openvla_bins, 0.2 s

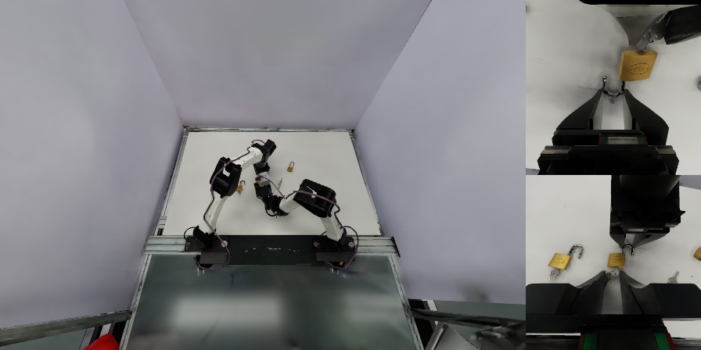R -16 63 1096, -31 -59 75, 94 -29 17, 27. L -11 -12 1144, -10 24 97, -95 27 -17, 27. Camera 992, 1 -52 -86

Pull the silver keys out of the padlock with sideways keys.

133 142 118 128 128 128 0 131 126 127 131 132 127 0
